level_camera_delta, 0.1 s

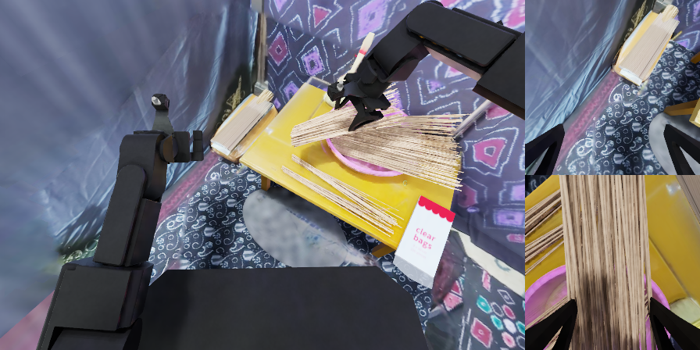R 207 428 415, -25 97 1, -34 -10 93, 68. L -206 463 358, -1 75 66, 100 0 1, 99. Base. Camera 805, 0 86 50, 100 0 0

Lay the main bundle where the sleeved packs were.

R482505498500489502494 L500500500500500500501 B500500500
